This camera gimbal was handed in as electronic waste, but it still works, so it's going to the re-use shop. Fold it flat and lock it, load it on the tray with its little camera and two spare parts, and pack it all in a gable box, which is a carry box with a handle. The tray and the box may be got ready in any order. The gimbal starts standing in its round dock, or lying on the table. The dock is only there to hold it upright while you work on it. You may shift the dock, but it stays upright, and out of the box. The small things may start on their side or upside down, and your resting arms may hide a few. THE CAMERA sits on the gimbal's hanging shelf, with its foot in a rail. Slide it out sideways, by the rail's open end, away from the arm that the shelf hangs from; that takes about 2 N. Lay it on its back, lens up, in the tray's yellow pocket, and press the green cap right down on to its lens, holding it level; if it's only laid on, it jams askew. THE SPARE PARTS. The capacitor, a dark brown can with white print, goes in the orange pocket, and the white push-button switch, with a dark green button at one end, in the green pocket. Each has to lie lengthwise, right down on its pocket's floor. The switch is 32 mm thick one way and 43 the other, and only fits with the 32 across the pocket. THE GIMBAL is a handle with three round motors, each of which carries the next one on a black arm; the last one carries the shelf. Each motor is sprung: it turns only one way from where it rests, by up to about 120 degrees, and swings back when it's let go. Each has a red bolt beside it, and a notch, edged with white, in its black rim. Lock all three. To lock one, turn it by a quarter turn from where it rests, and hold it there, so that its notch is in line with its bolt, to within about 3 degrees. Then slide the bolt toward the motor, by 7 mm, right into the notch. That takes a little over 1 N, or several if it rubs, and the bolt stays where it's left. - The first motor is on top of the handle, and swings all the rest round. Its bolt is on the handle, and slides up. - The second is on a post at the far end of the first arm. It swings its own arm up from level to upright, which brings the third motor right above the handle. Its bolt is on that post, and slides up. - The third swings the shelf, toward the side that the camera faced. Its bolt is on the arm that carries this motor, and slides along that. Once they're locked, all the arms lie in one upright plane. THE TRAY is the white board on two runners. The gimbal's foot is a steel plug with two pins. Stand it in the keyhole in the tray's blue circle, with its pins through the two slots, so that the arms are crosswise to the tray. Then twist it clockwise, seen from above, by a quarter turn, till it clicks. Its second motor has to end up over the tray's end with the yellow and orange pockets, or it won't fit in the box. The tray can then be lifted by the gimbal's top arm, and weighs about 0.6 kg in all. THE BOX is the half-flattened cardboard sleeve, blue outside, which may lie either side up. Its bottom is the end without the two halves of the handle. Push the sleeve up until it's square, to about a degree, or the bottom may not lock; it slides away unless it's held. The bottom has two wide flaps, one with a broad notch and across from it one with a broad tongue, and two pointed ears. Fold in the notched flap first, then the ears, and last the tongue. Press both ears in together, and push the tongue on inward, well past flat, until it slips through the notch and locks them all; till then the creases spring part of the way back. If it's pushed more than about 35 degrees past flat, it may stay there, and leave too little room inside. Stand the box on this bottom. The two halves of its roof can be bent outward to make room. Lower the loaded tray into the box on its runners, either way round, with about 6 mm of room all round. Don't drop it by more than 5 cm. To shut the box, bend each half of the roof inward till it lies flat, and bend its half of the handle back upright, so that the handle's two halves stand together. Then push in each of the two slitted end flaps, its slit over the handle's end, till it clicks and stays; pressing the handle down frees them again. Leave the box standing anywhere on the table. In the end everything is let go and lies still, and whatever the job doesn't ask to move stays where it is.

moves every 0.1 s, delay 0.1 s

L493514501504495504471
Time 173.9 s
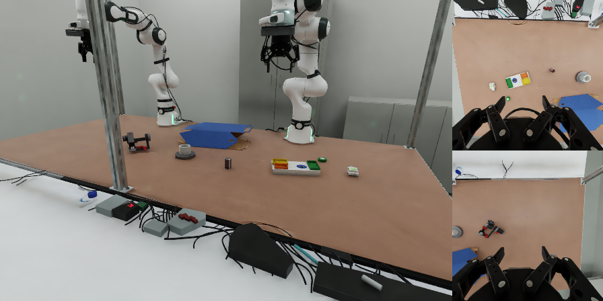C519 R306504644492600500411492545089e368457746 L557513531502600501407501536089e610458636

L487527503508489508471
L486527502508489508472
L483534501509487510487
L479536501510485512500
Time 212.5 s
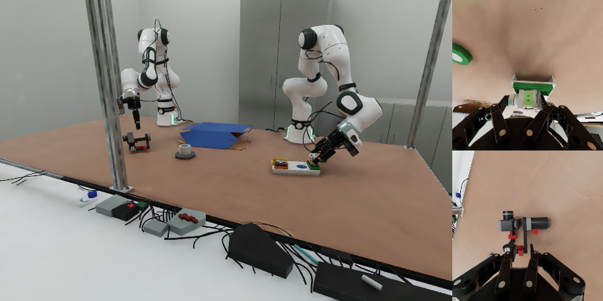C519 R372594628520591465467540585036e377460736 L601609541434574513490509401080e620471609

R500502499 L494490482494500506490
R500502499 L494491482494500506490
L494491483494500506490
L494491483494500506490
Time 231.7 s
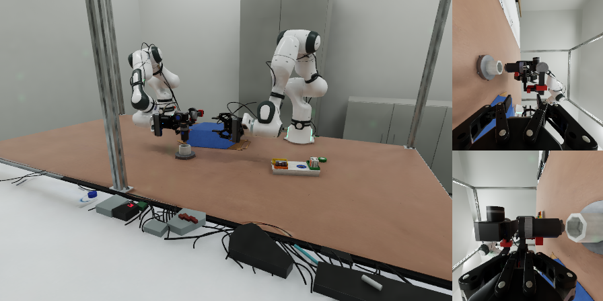C519 R456579596594500467500600498012e370494698 L483578591406500534500400499065e592475611

R500501502 L499500496
R500501502 L499500497
R500501502 L500500498
R500501502
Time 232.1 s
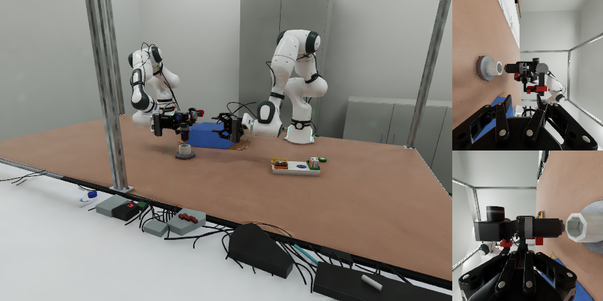C519 R456579596594500467500600499012e370494698 L482578591406500534500400500065e592475611

hold
hold
hold
hold
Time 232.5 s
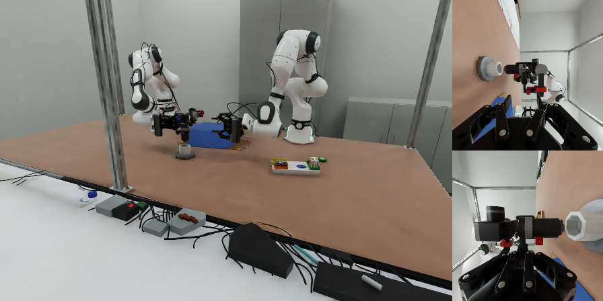C519 R456579597594500467500600499012e370494699 L482578591406500533500400500065e592476610

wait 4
R498503498
R498505497
R497507497
R497509496
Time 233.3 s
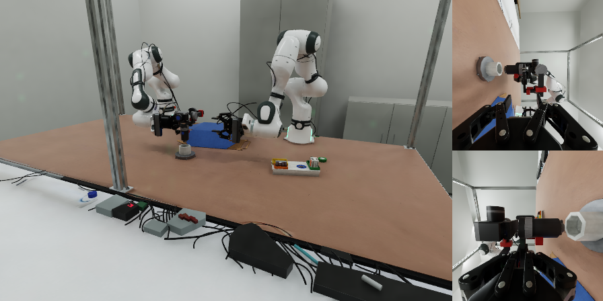C519 R455579596594500467499600499012e370494699 L482578590406499533501400500065e592476610

R498511496
R499513496
R501515496
R502517497
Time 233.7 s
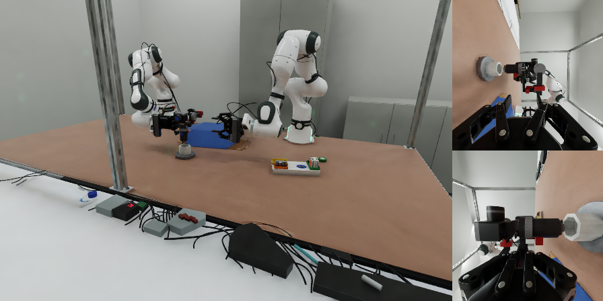C519 R454580596594501466499600499012e370494699 L482578590406499533501400500065e592476610

R503516496
R503517496
R504517496
R504515495
